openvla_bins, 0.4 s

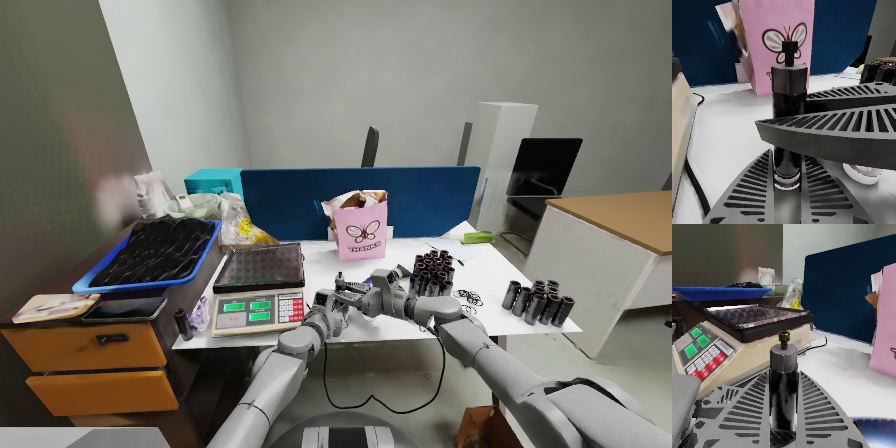R 7 207 860, -77 -4 64, 61 -37 71, 34. L 13 264 886, 31 -3 95, 94 14 -30, 35. Base. Camera 658, 0 -89 -46

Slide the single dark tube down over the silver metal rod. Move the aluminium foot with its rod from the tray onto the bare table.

128 128 128 128 128 128 120 128 128 128 128 128 128 128 128 128 128
